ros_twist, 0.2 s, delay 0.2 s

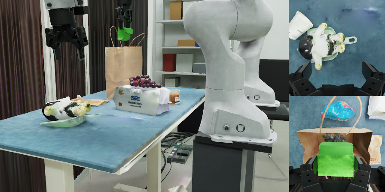R 580 -152 360, -1 0 -100, 0 100 0, 58. L 473 386 233, 1 -18 -98, -100 -6 0, 85. Camera -151 1079 279, 44 -88 -19, -89 -45 0

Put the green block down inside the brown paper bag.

right_twist: {linear: {x: -0.002, y: -0.002, z: -0.130}, angular: {x: 0.00, y: 0.00, z: 0.00}}
right_gripper: {position: 0.018}
left_twist: {linear: {x: 0.000, y: 0.000, z: 0.000}, angular: {x: 0.00, y: 0.00, z: 0.00}}
left_gripper: {position: 0.085}
